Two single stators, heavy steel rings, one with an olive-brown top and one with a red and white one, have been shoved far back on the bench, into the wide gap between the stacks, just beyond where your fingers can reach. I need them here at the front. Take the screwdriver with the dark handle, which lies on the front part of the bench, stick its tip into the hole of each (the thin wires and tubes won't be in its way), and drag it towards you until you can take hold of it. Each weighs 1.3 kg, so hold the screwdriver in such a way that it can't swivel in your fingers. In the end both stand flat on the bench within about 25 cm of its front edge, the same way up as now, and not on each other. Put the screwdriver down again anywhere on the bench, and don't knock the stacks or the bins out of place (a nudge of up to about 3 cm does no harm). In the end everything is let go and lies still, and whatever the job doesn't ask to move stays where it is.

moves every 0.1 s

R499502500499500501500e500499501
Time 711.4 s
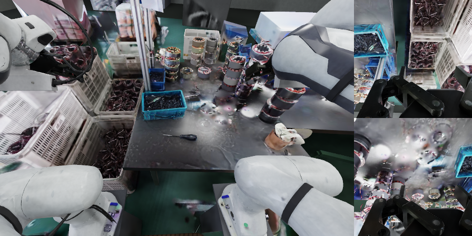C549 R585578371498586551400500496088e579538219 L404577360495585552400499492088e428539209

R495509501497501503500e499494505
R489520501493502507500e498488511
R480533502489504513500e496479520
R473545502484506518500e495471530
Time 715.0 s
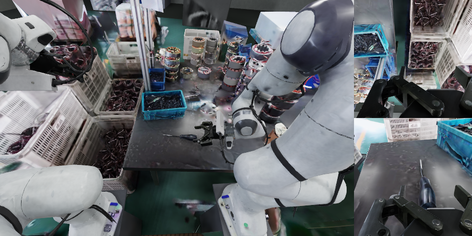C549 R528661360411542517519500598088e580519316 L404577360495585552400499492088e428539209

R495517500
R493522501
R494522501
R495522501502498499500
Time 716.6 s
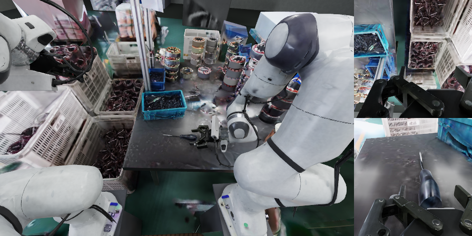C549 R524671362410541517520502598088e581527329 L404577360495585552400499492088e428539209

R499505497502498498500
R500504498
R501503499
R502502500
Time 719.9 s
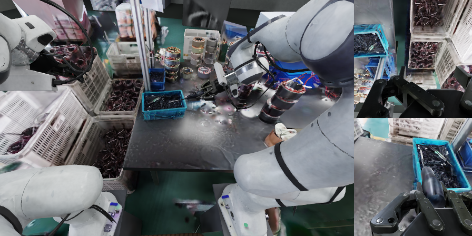C549 R533623403421561505493483598034e577514301 L404577360495585552400499492088e428539209

R511471553505500482490
R510478549504500483490
R508488537503500487490
R507491540503501487490
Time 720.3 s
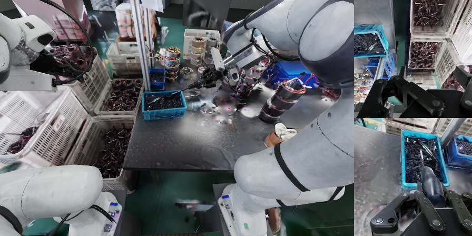C549 R534615414429570508490479597034e576514301 L404577360495585552400499492088e428539209

R509494545503501486490
R509493552504502485490
R506494545503501488490
R506495547504502488490
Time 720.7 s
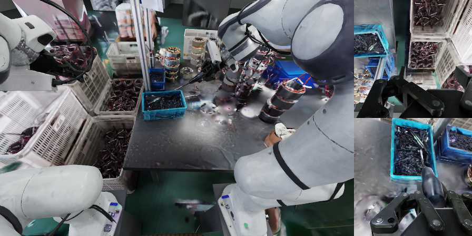C549 R536611425439578512488475596034e575515306 L404577360495585552400499492088e428539209

R507496550505502487490
R508495556506503485490
R506495547504502488490
R505497549505502488490
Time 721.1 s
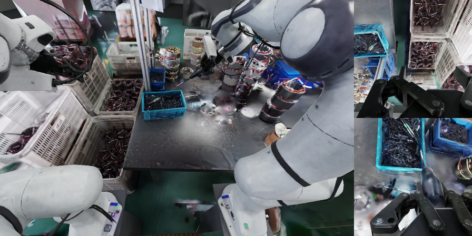C549 R537610436448584517486472595034e575517312 L404577360495585552400499492088e428539209

R506499552506502487490
R508500558508503485490
R506500549506503488490
R505502551507503489490
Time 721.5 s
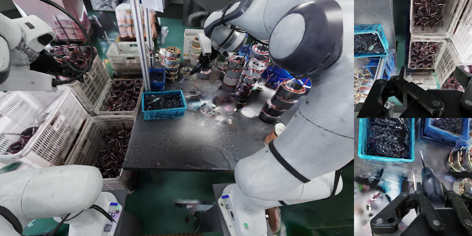C549 R537610448458588523483468593034e573520318 L404577360495585552400499492088e428539209

R508503554508503488490
R510504559509503486490
R508503550507503489490
R507504552508503489490
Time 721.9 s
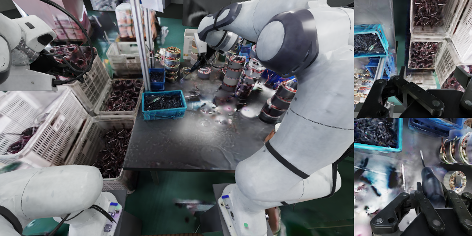C549 R538611460468590529480463591034e571525325 L404577360495585552400499492088e428539209

R508504555509503488490
R510505560511503487490
R508504550509503489490
R507505552510503490490
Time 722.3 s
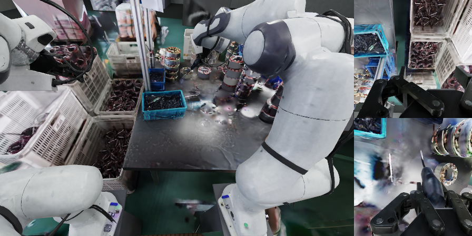C549 R539613471477590537477458588034e568530332 L404577360495585552400499492088e428539209

R508506555511503489490
R509506560513503488490
R508505550511503490490
R507506552511503490490
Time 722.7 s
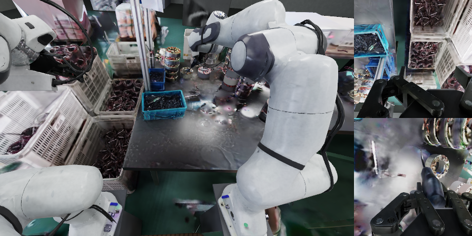C549 R539616483486588545474453584034e565537339 L404577360495585552400499492088e428539209

R508507554513502489490
R509506557514502488490
R508505550512502490490
R507505545511502491490
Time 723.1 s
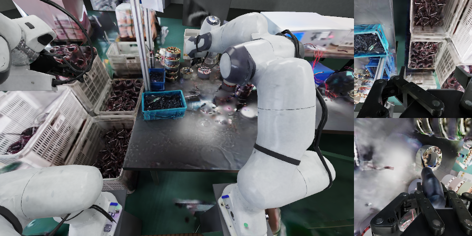C549 R540619494494584554470447579034e561545345 L404577360495585552400499492088e428539209

R507503541511502492490
R508501537511502493490
R507500533510502494490
R507500529508501494490
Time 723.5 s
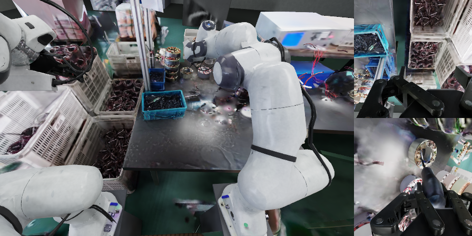C549 R541621502498580560467443575034e559552349 L404577360495585552400499492088e428539209

R507499526507501495490
R507498524507502495490
R507497523507502496490
R507498522507502496490
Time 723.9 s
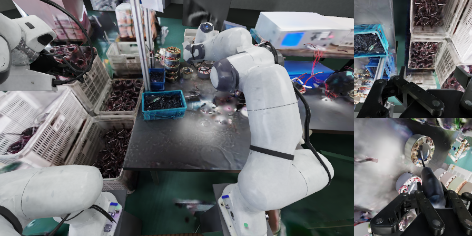C549 R541621506500578562465442573034e558556351 L404577360495585552400499492088e428539209

R506498520507501496490
R507498517506502497490
R507498514505502497490
R507497512504502498490
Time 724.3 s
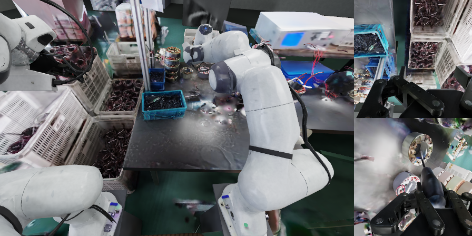C549 R541622507501577564465440572034e557558352 L404577360495585552400499492088e428539209

R506496511504502498490
R506495511504502498490
R507496510503502498490
R506497509503501498490
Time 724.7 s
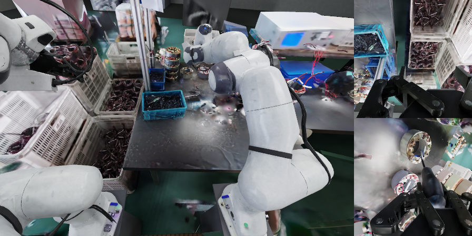C549 R542621509503575566465440571034e557559352 L404577360495585552400499492088e428539209

R504499507
R502500504
R501500502
hold
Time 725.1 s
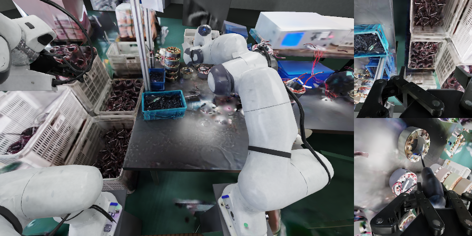C549 R542621510504574567464439570034e557561353 L404577360495585552400499492088e428539209

R502499499
R502499499
R501500499
R500500498
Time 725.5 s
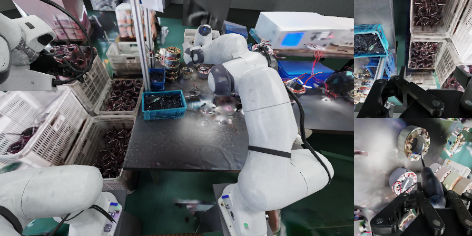C549 R543621511504574567464439570034e557561353 L404577360495585552400499492088e428539209

hold
R499500498
R499500498
R499500498
R496514502499502501490
R493528506499505501490
R490541512499505501490
R488548518500503500490
